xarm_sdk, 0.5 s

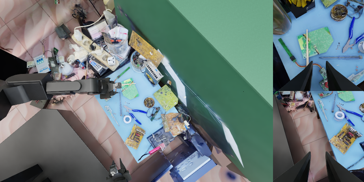R 289 -203 112, 28 62 -73, 91 -42 0, 31. L 520 76 83, 44 -33 -84, -62 -78 -2, 27. Camera 505 -105 933, 11 12 -99, 74 -67 0
right.set_servo_cartesian([289.0, -203.4, 111.6, -179.6, -43.2, 64.9])
right.set_gripper_position(265)
left.set_servo_cartesian([520.3, 75.6, 82.7, -178.8, -33.3, -39.3])
left.set_gripper_position(229)

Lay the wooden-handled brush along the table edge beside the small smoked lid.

right.set_servo_cartesian([289.2, -203.3, 111.8, -179.5, -43.2, 64.8])
right.set_gripper_position(275)
left.set_servo_cartesian([531.6, 113.5, 59.4, -179.8, -32.1, -36.0])
left.set_gripper_position(232)
